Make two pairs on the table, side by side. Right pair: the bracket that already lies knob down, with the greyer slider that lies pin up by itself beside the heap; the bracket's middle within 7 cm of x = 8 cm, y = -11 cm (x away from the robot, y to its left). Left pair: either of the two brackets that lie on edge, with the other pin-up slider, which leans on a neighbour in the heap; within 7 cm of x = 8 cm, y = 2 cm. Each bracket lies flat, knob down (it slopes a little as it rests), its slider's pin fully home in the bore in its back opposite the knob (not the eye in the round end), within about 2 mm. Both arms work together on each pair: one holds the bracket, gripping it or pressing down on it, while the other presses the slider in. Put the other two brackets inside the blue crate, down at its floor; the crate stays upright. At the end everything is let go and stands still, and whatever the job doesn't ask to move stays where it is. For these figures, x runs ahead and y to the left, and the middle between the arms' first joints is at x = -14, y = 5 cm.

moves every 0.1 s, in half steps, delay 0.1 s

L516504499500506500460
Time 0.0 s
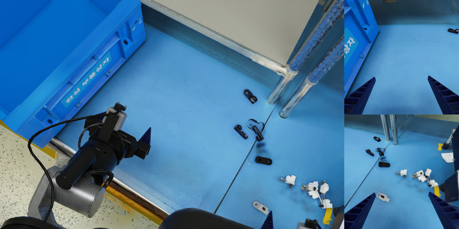C575 R571757259517559579598498481104e547692144 L473758320538559571588500453104e422714210

L535508497500510500460
L572514496501522497471
L597518494501530497490e472510564
L618524494501536497500e474514584
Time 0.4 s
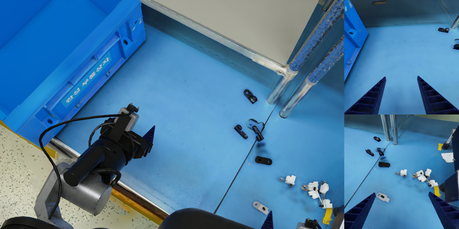C575 R571757259517559579598498481104e547692144 L484760319546559567583499444062e422715215

L632528491504540499500
L637530490503542497500
L637530490501542497500
L634530493502542499500
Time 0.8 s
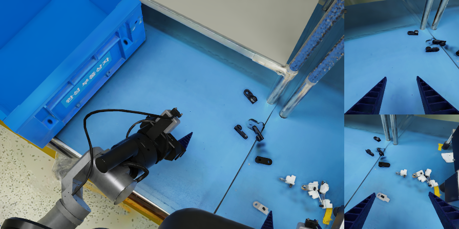C575 R571757259517559579598498481104e547692144 L511766318564556552564499423060e421719234

L634528493504542499500e539498622
L626528493504540499500e547490619
L620528493502538499500
L597526496502532499500
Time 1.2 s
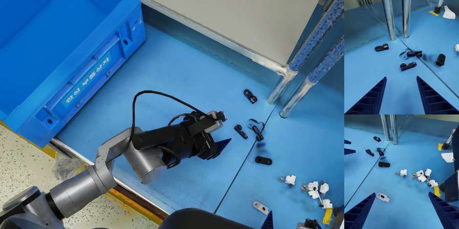C575 R571757259517559579598498481104e547692144 L535770316577554534541499409060e429719255

L581522497503526501500
L552518500503518501500
L535510499503512501500
L513508500
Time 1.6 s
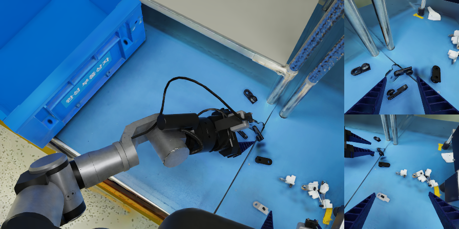C575 R571757259517559579598498481104e547692144 L553774315583553519522500402060e440714271

L506502498
hold
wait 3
L508508498
L512516498
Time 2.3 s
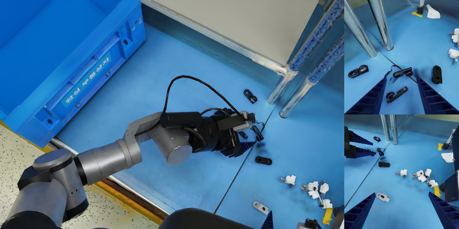C575 R571757259517559579598498481104e547692144 L555775315583553518521501402060e443713273

L519526500500498500500
L522532503
L518526503
L508520506
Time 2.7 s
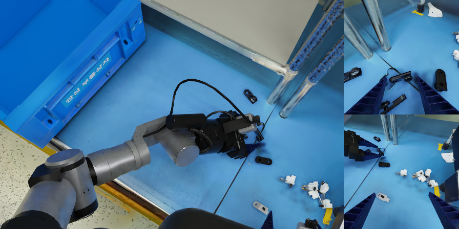C575 R571757259517559579598498481104e547692144 L559780315583553518521500402060e448713273

L503510503
L500504500
hold
hold
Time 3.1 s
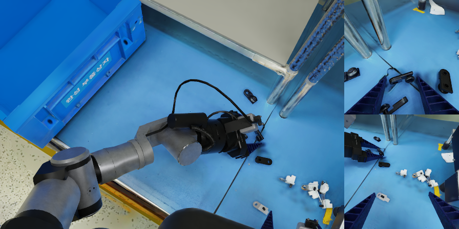C575 R571757259517559579598498481104e547692144 L560781315583553518521501402060e450712274

L500500500500500500460
L500500500500500500460
L500500500500500500460
L500500500500500500460
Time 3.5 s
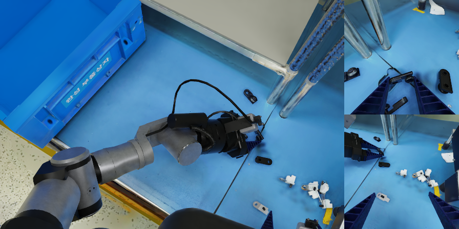C575 R571757259517559579598498481104e547692144 L560781315583553518521501402047e450712274

L500500500500500500460
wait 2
L496486499
L493472498
L472442505498494501490
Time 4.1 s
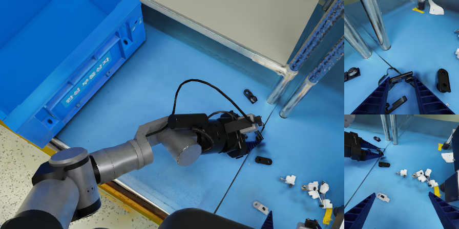C575 R571757259517559579598498481104e547692144 L559780315582554518521501402047e448712273

L452422509496490501490
L424416524495480504490
L403422533494472506490
L392424537494470506490
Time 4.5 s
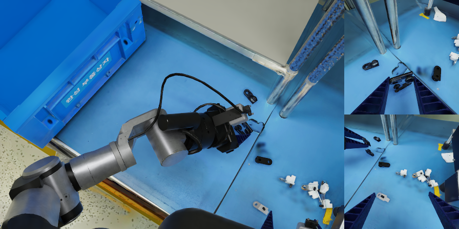C575 R571757259517559579598498481104e547692144 L546766318578558525532498405047e436714269

L391424535494470508490
L392426537494470508490
L392424537494470508490
L390426537495468510490
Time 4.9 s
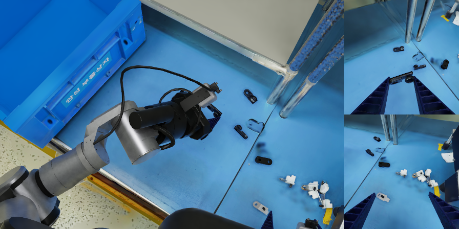C575 R571757259517559579598498481104e547692144 L523752325566565537552496415047e423713265

L392426537496470508490
L390426537494470508490
L388428538495470510490
L391428541497472509490
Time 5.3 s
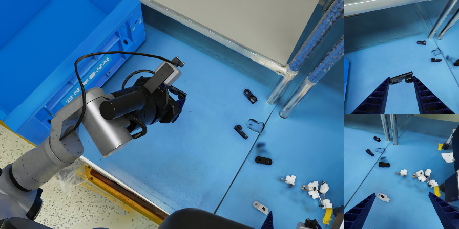C575 R571757259517559579598498481104e547692144 L500738333551572547570496429047e414708267

L389432542494472508490
L385436547494472508490
L384442550496474508490
L381452555496476508490
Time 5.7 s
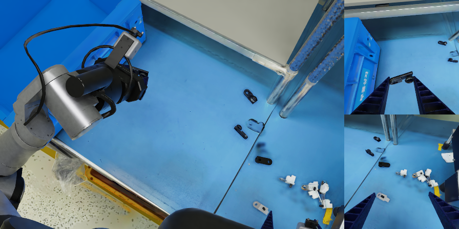C575 R571757259517559579598498481104e547692144 L477725341537577552583498444047e407700271

L380460557494478506490
L379472562494482506490
L380482566496486506490e459446505
L383498567495488504490e463452503
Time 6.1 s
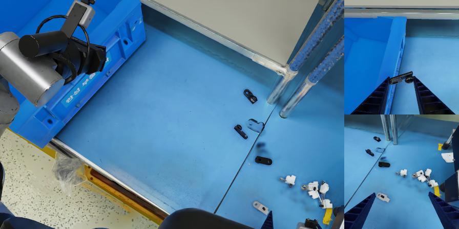C575 R571757259517559579598498481104e547692144 L453719353526581553590500456047e400692274

L379512568492488502490
L389542561490490503490
L401564557490490503490
L431600539489494504490
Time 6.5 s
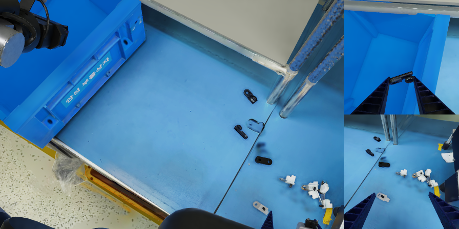C575 R571757259517559579598498481104e547692144 L430724366520584550592501462047e397686275

L452618526489496504490
L477634507487498504490
L488634502489498504490
L499630496488500502490
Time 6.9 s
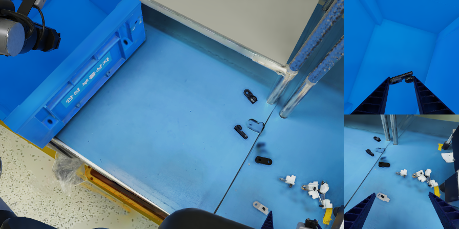C575 R571757259517559579598498481104e547692144 L421748372517588545593501464047e402689278

L499622496490498503490
L499598498492498502490
L499582496492500502490
L497552499
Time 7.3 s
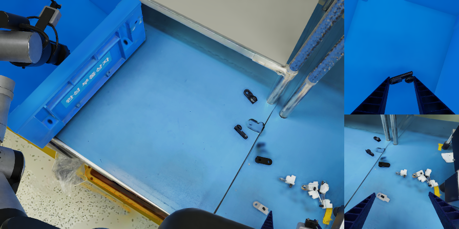C575 R571757259517559579598498481104e547692144 L421771371515591539593500464047e410694281

L501534496
L498514501
L500506500
hold
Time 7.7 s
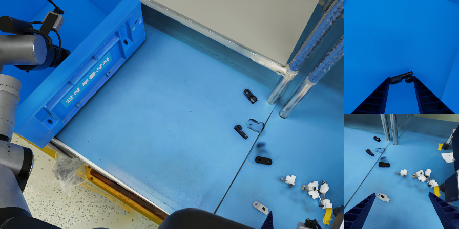C575 R571757259517559579598498481104e547692144 L421777371514591538593500464047e413695283

hold
hold
R508506506493506504460 L502500499498500501514
R517510513486512509460 L500500500498500501512
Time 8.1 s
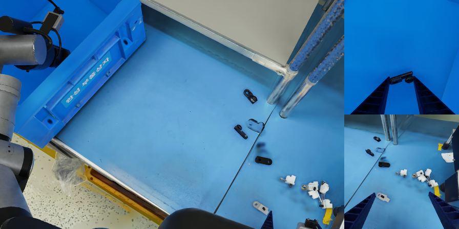C575 R572758259517561578598498480097e547694145 L421777371514591538593500464047e413695283

R536514535474524519460 L500484500500500500510
R553524546464536526460 L499468498502500499500
R562522562459542530461e589616673 L499428503506500498500
R564526563454544534477e619586701 L499398503507500496500
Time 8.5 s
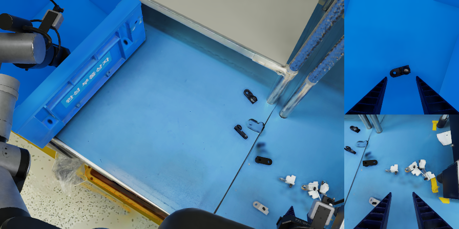C575 R579764264519579558592507460034e551709163 L421772371514591538593500464058e411694281

R565520557460536525493e604544681 L498372507511500496500
R551516549469528521500 L499362504511500496500
R532516528477518514500 L508358499511502496500
R521508519486512509500 L513360494511502496500
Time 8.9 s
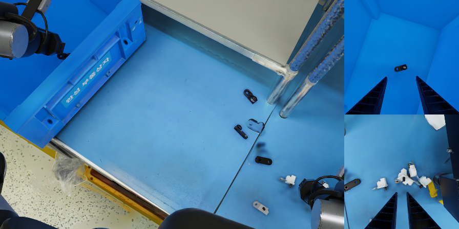C575 R589769274514594530578509437020e569718195 L422747371517588544593500464058e402689278

R511504507493506504500e543484516 L539374477511502496500
R505500503e542484495 L562386465513504496500
L590422448511508496500
L604448437510508499500
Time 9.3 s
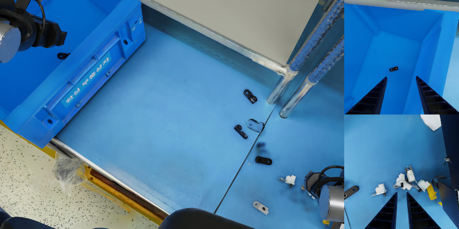C575 R591770275512596525575508434020e576716200 L432723365521584550593499462058e397686275

L617480431505504496500
Re523490493 L620498430504500494500
Re529486491 L621514432499488490500
L622522436493476483500
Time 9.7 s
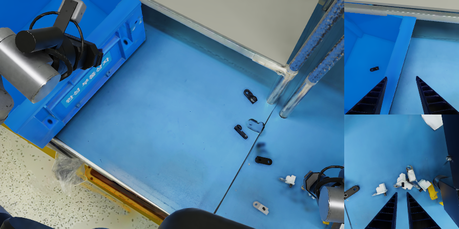C575 R591770275512596525575508434020e578716199 L455719351523581554593497464058e400691275

L623536439488458476500e563530532
L621546444483446474500e576532532
Re527486493 L615558446478436469500
Re531484492 L612562451476428466500
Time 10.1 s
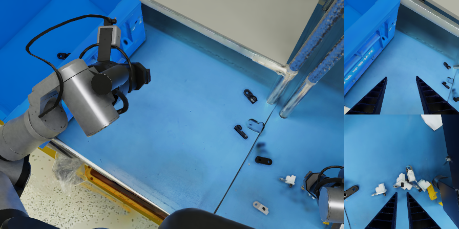C575 R591770275512596525575508434020e579715199 L479728340519583553597477502058e415699279

L602568457472424465500
L597568461469422464500e601536487
L591570464470420466500e591526481
Re527484493 L590570467473420467500
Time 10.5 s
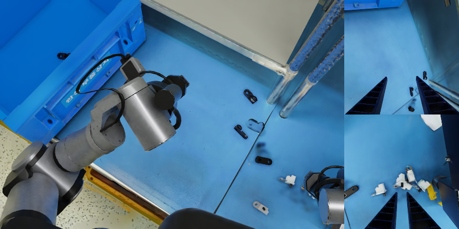C575 R591770275512596525575508434020e582713198 L500741331514588545569459560058e438710276

Re532482494 L593570462472420465500
L589572463469420464500
L587572464469420464500e566508462
L585574464470420466500e543498484
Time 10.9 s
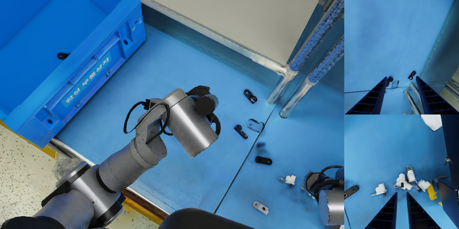C575 R591770275512596525575508434020e585712198 L520755324515593535508464593058e457715267

Re524484496 L582568467473426469500
Re528482495 L580562468474430471500
L565552473479442475500
L554544478483454480500
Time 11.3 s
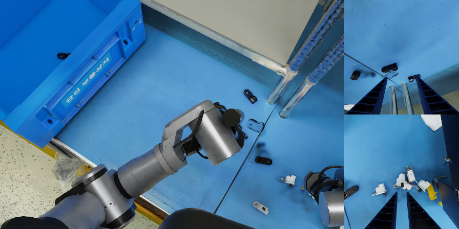C575 R591770275512596525575508434020e588710198 L536768318521594526454486588058e464714265

L535532485487468487500e506490517
Re522484497 L521520493494480494500
Re520484498 L506510500499492498500
hold
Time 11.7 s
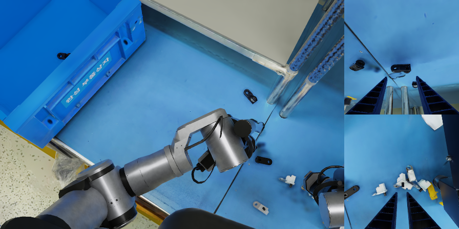C575 R591770275512596525575508434020e589709197 L545774314526594524432500573058e466712267

hold
hold
hold
hold
hold
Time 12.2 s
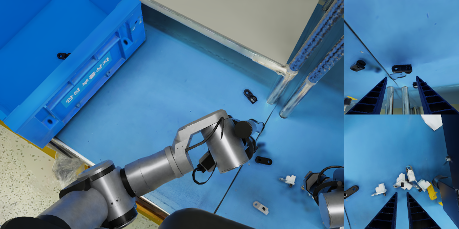C575 R591770275512596525575508434020e590708197 L545775314526594524432500573058e466712267

hold
hold
R503516503 L501508502
R504534505500502500500 L503516503
R503538503 L506530506
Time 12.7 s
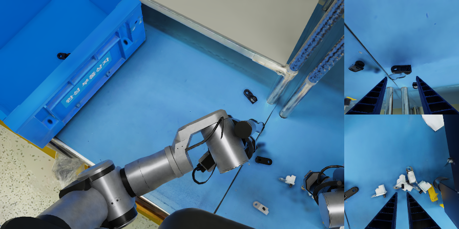C575 R592771276512596525575508434020e590708197 L545776314526594524432500573058e466712268

R501536504 L511536507498498501500e504484524
R503520501 L508530504e500484527
R500506500 L501518508
L501508502
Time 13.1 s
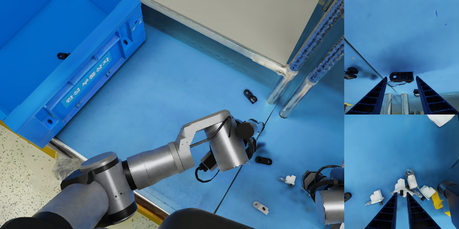C575 R592777277512596525574508433020e589709198 L546781316525594524431500573058e467710271

hold
hold
hold
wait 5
R500500500500500500481 L500500500500500500460
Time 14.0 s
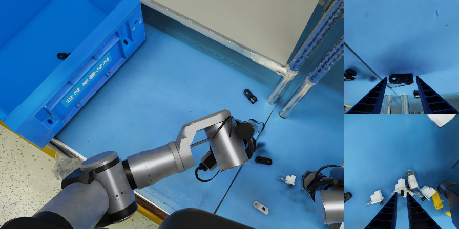C575 R592777277512596525574508433020e589709198 L546782316525594524431500573058e467710271

R500500500500500500481 L500500500500500500460
R500500500500500500493 L500500500500500500460
L500500500500500500460
L500500500500500500460
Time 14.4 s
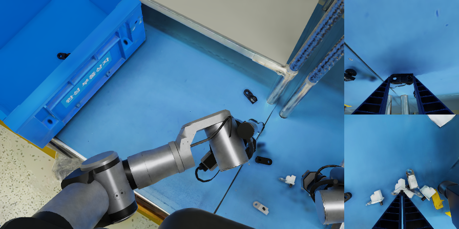C575 R592777277512596525574508433005e589709198 L546782316525594524431500573045e467710271

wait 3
R500486500 L499486498
R499472498 L499472496
R489450504511494496496 L493462490514520506490
R478436505518488492496 L486460481527540512490e459494530
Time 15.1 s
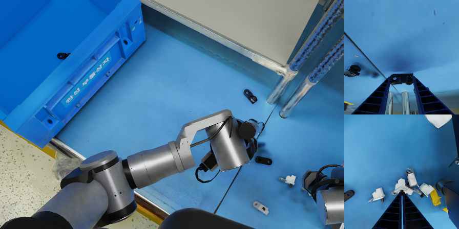C575 R592773277512596526575508434005e589709196 L546778315525594525434498575045e466709272

R456448508535474485496 L483476468536558520490e454492534
R439462513550464478496 L483486468545570523490
R420474505550458478496 L483494461546574525490
R420472505550458478496 L479496461546572525490
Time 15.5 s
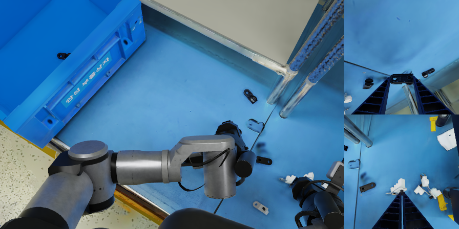C575 R583762280517582555588513454005e586707181 L543774310525588540473467590045e457709277

R421474502550460478496 L481494462546572525490
R421476502550460478496 L481494462546572525490
R421478502550460478496 L483494461546572525490
R425482503548462478496 L481498460546572525490
